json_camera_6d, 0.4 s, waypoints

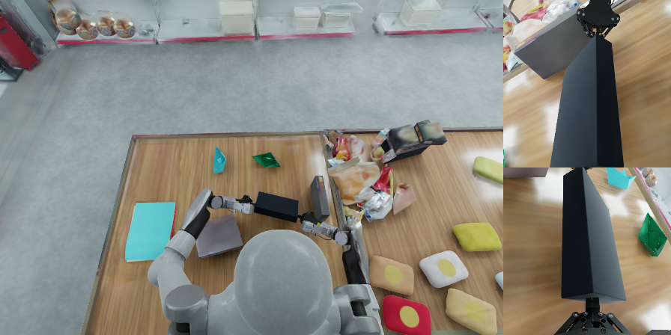R 241 245 1274, -64 -24 73, 29 -95 -5, 0. L 9 191 1302, 74 16 65, -16 98 -5, 0. Camera 1332, 0 -50 -87
{"right": {"position": [0.241, 0.245, 1.274], "rotation": [-0.712, -0.183, -0.678, 0.295, -0.954, -0.052], "gripper": 0.000}, "left": {"position": [0.009, 0.191, 1.302], "rotation": [0.651, 0.069, -0.756, -0.165, 0.985, -0.052], "gripper": 0.000}}

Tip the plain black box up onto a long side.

{"right": {"position": [0.237, 0.242, 1.260], "rotation": [-0.608, -0.406, -0.682, 0.460, -0.880, 0.114], "gripper": 0.000}, "left": {"position": [0.018, 0.192, 1.286], "rotation": [0.651, -0.213, -0.729, 0.017, 0.964, -0.266], "gripper": 0.000}}
